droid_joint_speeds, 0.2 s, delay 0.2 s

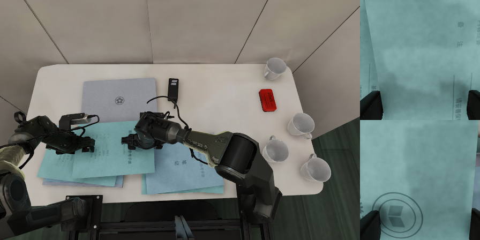R joints 61 122 -90 -1 57 59, 219 83 78, 2 14 -99, 3 -99 -14, 67. L joints 13 88 -38 -14 49 23, 210 311 74, -1 -18 -98, 1 -98 18, 68. Camera -8 1 864, 38 -6 -92, -4 -100 5

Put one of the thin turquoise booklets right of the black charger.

[-0.38, -0.43, 0.67, 0.08, -0.25, -0.42, 0.33, -0.77, 0.13, -0.18, -0.07, -0.13, -0.71, 0.32]
